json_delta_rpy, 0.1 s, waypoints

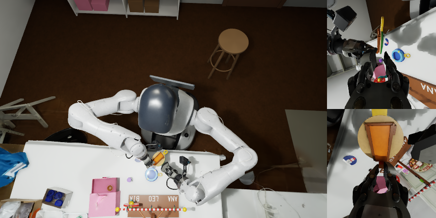R 313 -10 165, 28 40 -88, 54 69 48, 13. L 304 81 191, -40 -73 -55, 7 58 -81, 16. Camera 328 77 1340, -31 -8 -95, -25 97 0

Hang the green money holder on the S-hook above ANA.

{"right": {"position": {"x": 2.9, "y": -0.3, "z": 0.3}, "rotation": {"roll": 3.3, "pitch": -0.8, "yaw": 1.9}, "grip": 0.00}, "left": {"position": {"x": 0.5, "y": -2.3, "z": 8.9}, "rotation": {"roll": 3.8, "pitch": -1.7, "yaw": -0.4}, "grip": 0.14}}
